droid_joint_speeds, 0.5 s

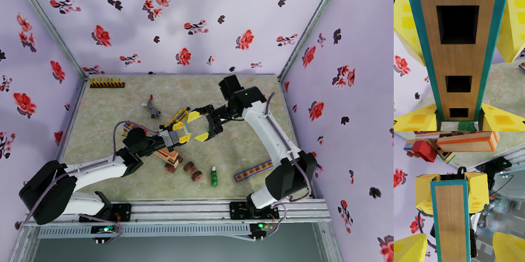R joints 22 90 90 -73 -60 83, 235 -56 284, -19 85 -49, -84 -40 -37, 57. L joints -44 79 33 49 22 24, 251 -27 239, 40 -92 3, -83 -37 -41, 31. Camera -121 -44 912, 48 -3 -88, -2 -100 2

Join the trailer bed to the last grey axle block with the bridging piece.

[0.08, -0.02, -0.08, 0.18, 0.03, 0.13, 0.39, 0.01, 0.00, 0.00, 0.00, 0.01, 0.00, 1.00]
